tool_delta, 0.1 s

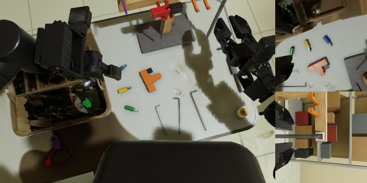R 293 610 388, -21 17 96, 98 -1 21, 26. L -100 627 197, 24 97 5, 97 -24 -6, 48. Camera 780, 0 97 23, 100 0 0

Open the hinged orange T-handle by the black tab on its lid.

R500500500500500500499 L497513510501499496499
